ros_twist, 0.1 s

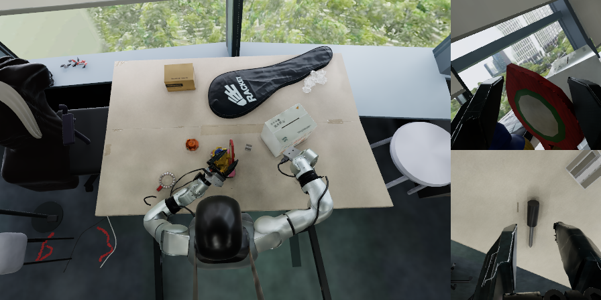R 227 -325 66, -10 -6 -99, 60 -80 -1, 33. L 275 -45 191, 57 -75 33, -54 -65 -54, 54. Camera 3 -15 1039, 33 -2 -94, -6 -100 0

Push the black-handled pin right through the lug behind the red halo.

right_twist: {linear: {x: 0.000, y: 0.000, z: 0.000}, angular: {x: 0.00, y: 0.00, z: 0.00}}
right_gripper: {position: 0.032}
left_twist: {linear: {x: 0.000, y: 0.000, z: 0.000}, angular: {x: 0.00, y: 0.00, z: 0.00}}
left_gripper: {position: 0.054}
